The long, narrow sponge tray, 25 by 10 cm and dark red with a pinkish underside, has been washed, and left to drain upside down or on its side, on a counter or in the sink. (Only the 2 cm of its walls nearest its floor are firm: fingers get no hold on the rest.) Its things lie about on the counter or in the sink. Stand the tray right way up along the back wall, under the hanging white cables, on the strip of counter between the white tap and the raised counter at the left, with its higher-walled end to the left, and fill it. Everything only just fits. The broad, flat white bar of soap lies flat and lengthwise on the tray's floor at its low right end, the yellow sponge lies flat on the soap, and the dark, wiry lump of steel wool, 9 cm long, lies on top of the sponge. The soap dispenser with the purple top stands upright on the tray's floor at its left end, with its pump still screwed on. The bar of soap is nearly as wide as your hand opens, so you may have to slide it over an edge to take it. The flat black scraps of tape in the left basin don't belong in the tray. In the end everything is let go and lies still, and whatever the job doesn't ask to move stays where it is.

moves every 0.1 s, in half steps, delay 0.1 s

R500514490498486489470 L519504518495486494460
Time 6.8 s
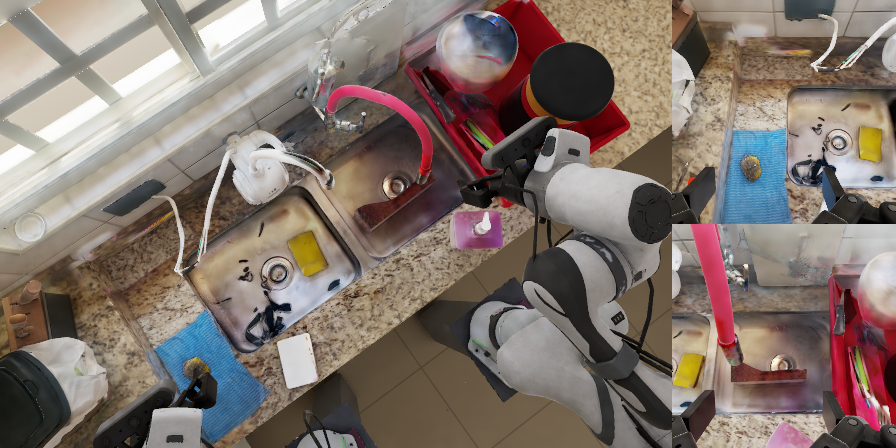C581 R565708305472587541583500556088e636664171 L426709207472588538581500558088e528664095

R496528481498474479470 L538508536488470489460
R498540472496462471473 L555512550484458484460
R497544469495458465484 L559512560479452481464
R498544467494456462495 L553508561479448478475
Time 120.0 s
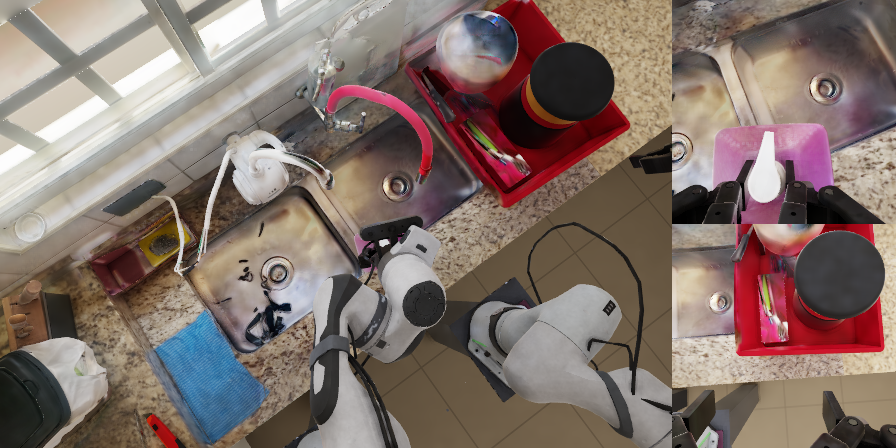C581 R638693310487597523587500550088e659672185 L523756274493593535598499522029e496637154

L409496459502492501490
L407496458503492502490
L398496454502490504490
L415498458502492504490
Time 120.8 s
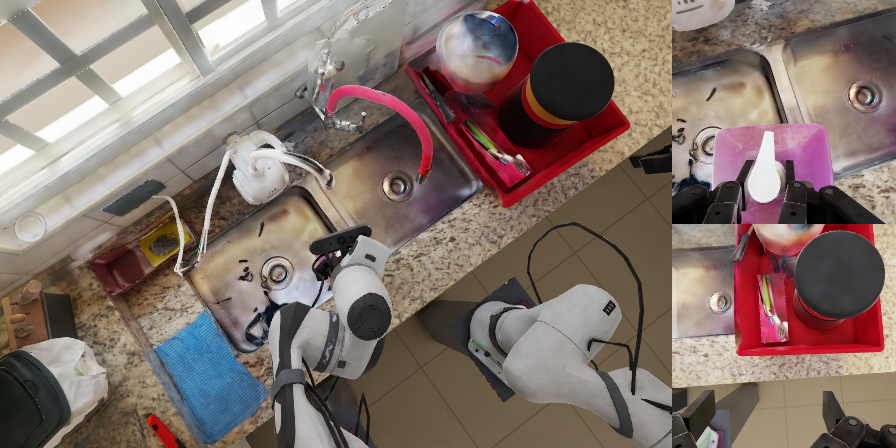C581 R638693310487597523587500550088e659672185 L499755268490593535595499531029e495636145

L415498458501492503490
L413498457501492503490
L405498454502490501490
L422500458502492501490
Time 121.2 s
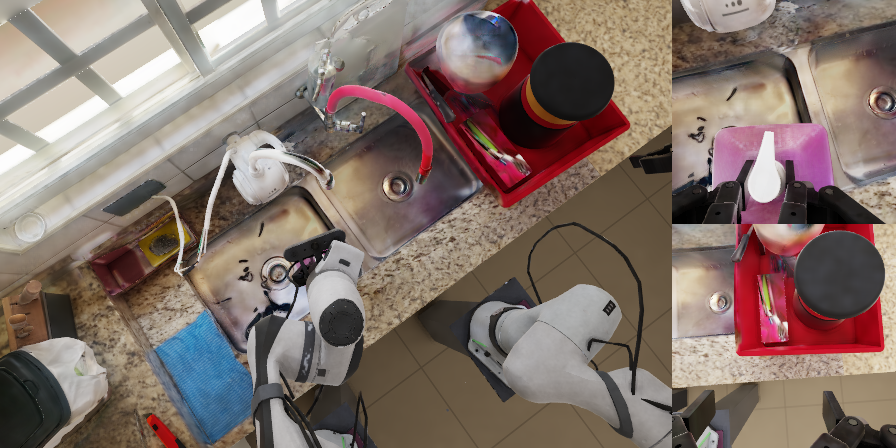C581 R638693310487597523587500550088e659672185 L486755266488593534594499535029e494636142

L419500459502492501490
L417500458501490503490
L408500457501490503490
L425500461501492503490
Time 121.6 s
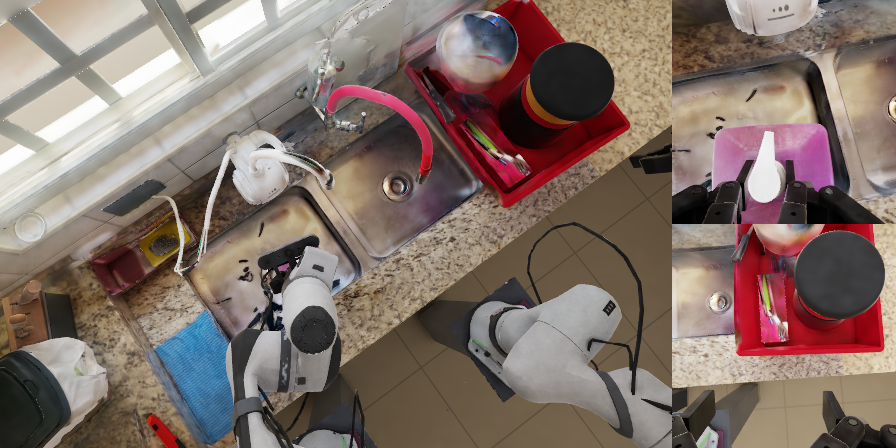C581 R638693310487597523587500550088e659672185 L474755263486593534592499539029e493636140

L423498460502492501490
L420498457502492501490
L411498453500490500490
L427500457500492500490
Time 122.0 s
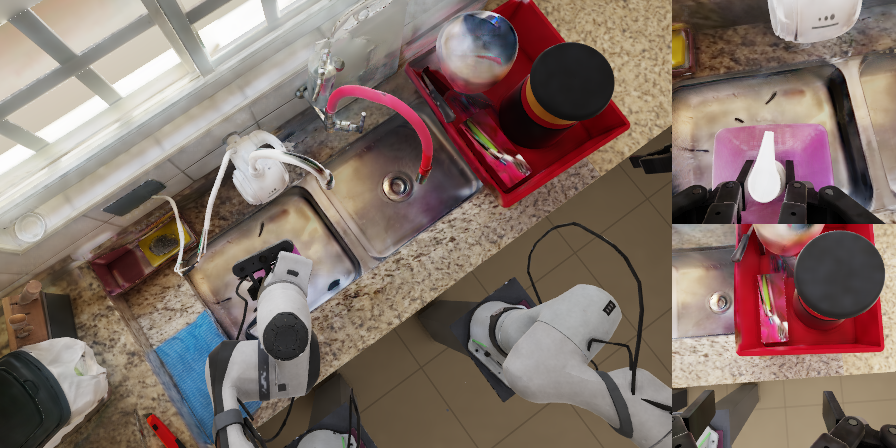C581 R638693310487597523587500550088e659672185 L463755260484593533590499544029e492636139

L428498456500492500490
L427498455500494500490
L419498452500492500490
L434498455500494500490
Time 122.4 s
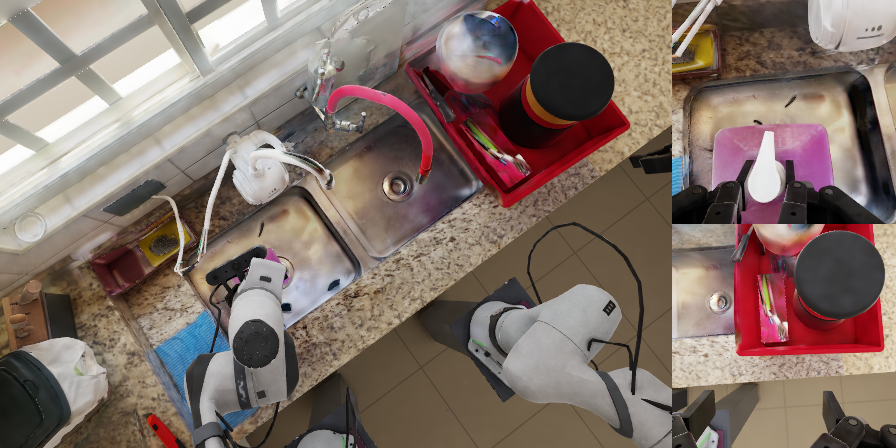C581 R638693310487597523587500550088e659672185 L451754257483593533588499547029e491636138

L432498454502494501490
L432496451502494501490
L424496448
L440496454
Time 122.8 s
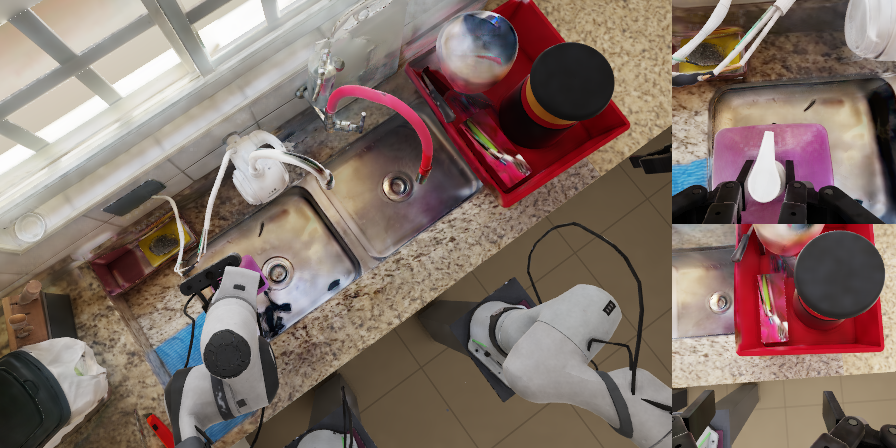C581 R638693310487597523587500550088e659672185 L439754252482593532586500551029e489636138

L439496451500496500490
L439494448
L429490444500496500490
L444492452
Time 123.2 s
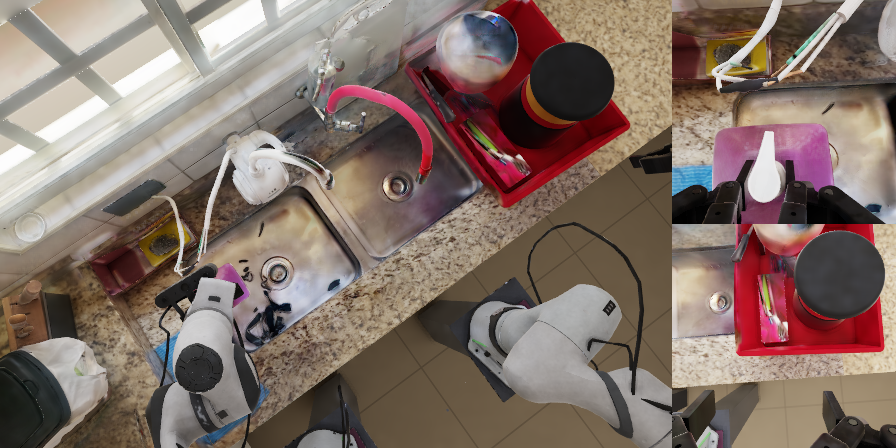C581 R638693310487597523587500550088e659672185 L428753247481593532585500552029e488636136

L443488449
L441486448
L433484442
L447486449
